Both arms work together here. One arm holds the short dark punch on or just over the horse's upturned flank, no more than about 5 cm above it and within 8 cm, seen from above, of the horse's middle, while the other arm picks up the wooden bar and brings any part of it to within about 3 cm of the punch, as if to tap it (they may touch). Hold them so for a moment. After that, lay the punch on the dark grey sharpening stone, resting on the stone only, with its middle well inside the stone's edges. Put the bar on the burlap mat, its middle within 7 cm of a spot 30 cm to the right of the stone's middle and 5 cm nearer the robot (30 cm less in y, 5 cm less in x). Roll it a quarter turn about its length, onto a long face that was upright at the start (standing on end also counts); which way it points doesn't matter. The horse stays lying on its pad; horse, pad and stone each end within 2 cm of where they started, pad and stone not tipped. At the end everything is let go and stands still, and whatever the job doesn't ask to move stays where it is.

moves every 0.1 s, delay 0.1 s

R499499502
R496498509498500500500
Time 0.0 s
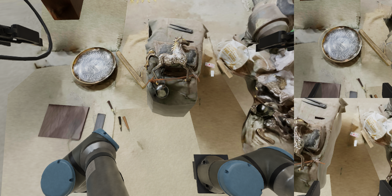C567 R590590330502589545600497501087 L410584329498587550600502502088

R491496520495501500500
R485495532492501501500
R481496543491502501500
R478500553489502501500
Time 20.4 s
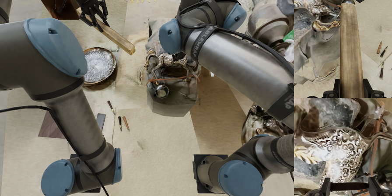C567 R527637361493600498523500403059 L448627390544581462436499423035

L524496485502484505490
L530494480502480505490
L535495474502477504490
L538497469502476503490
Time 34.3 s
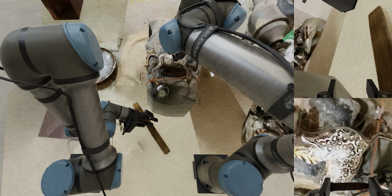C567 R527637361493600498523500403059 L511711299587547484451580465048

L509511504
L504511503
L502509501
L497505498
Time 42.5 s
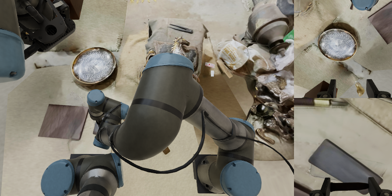C567 R420725300477596485555500417059 L431581333475590537429509430048

R500511500
R499509500
R500509500
R500507500
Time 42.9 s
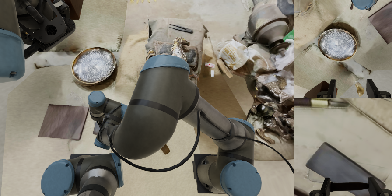C567 R420728300477596485555500417059 L431581333475590537429509430048

R500505500
R500504500
R500503500
hold
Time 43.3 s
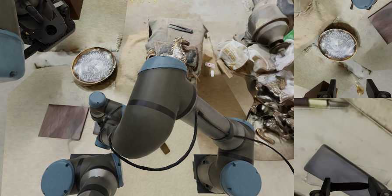C567 R420730300477596485555500417059 L431581333475590537429509430048

R500501500500500500519
R500501500500500500519
R500500500500500500519
R500500500500500500512
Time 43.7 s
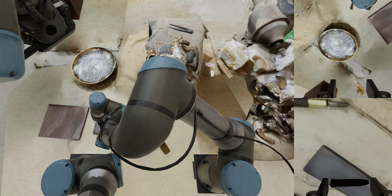C567 R420730300477596485555500417078 L431581333475590537429510430048

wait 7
R500494500
R500488500
R500482500
R500482500
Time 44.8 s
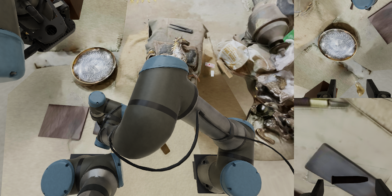C567 R420727300477596485555500417078 L431581333475590537429510430048

R500488500
R500495500
hold
hold
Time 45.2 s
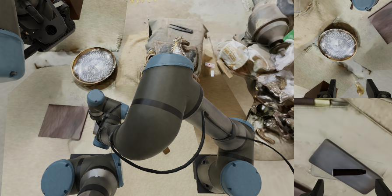C567 R420724300477596485555500417078 L431581333475590537429510430048

R505481506
R517440517
R531405527
R533411523
R520453512
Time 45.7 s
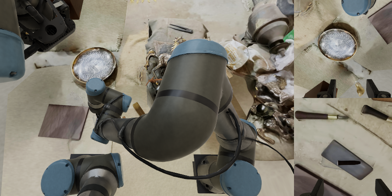C567 R429698308477596485555500417078 L431581333476590537429510430048

R506487503
hold
hold
hold
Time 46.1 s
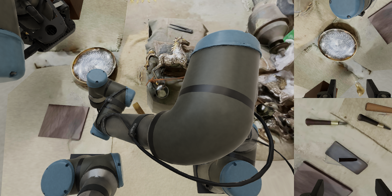C567 R430695308477596485555500417078 L431581333475590537429510430048

hold
hold
hold
hold
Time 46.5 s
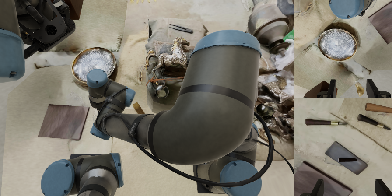C567 R430695308477596485555500417078 L431581333475590537429510430048

hold
hold
hold
hold
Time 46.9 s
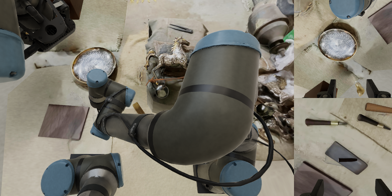C567 R430695308477596485555500417078 L431581333475590537429510430048

hold
hold
hold
hold
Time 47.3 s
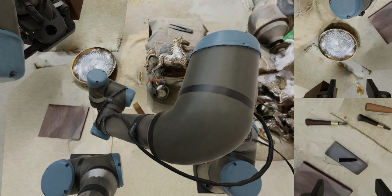C567 R430695308477596485555500417078 L431581333475590537429510430048

done
